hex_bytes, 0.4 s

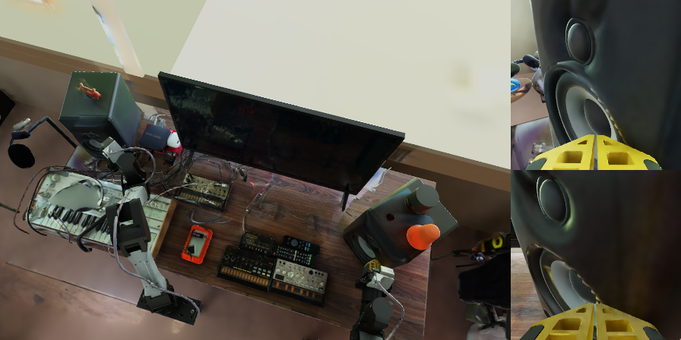R 413 1096 151, 30 20 93, 95 -2 -30, 0. L -519 1107 568, -73 8 68, 68 -5 74, 0. Camera 1258, 2 92 40, 100 -2 0

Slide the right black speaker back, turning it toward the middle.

72169C8078C979C7F8FFF8027D78098048087F8FFF
